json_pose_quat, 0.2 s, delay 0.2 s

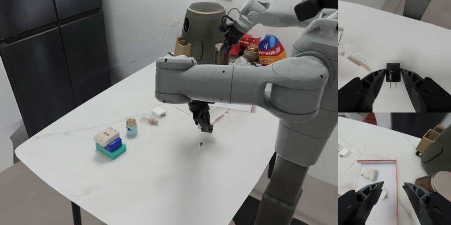R 483 -376 166, 47 17 -87, 34 -94 0, 52. L 314 14 58, -39 -15 -91, -37 93 0, 35. Camera -123 860 817, 48 -65 -59, -80 -59 0
{"right": {"position": [0.483, -0.376, 0.166], "rotation": [0.044, -0.952, -0.165, -0.255], "gripper": 0.052}, "left": {"position": [0.314, 0.014, 0.058], "rotation": [0.211, 0.186, -0.959, 0.040], "gripper": 0.035}}

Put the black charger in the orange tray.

{"right": {"rotation": [0.045, -0.952, -0.165, -0.255], "gripper": 0.053}, "left": {"position": [0.312, -0.101, 0.057], "rotation": [0.205, 0.298, -0.930, 0.068], "gripper": 0.017}}
